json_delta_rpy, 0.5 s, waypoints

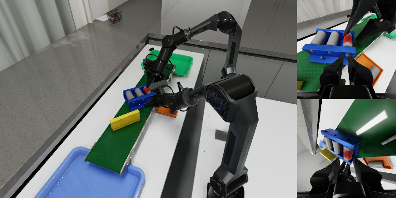R 357 -83 131, 18 64 -75, -54 -57 -61, 38. L 326 -26 105, 59 -58 -56, -70 -71 -1, 9. Camera 152 588 683, 23 -70 -67, -95 -31 0

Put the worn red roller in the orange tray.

{"right": {"position": {"x": 9.8, "y": 9.4, "z": -22.2}, "rotation": {"roll": 0.1, "pitch": 0.8, "yaw": -2.9}, "grip": 0.39}, "left": {"position": {"x": 0.3, "y": 1.6, "z": 0.3}, "rotation": {"roll": 0.3, "pitch": -0.1, "yaw": -2.6}, "grip": 0.00}}
